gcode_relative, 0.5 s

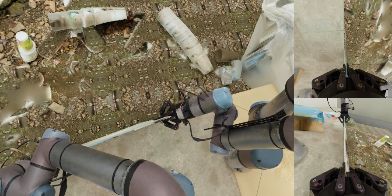R 272 137 240, 8 71 -71, 99 4 15, 6. L 259 552 239, 15 -50 -85, 99 4 15, 6. Camera 160 386 1232, 21 -23 -95, -33 -93 15

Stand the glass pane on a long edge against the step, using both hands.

T1 G91 G1 X0.0 Y0.0 Z-7.4 A0.0 B0.0 C0.0 S0.1
T2 G91 G1 X0.2 Y0.1 Z-7.3 A0.0 B0.0 C0.0 S0.1
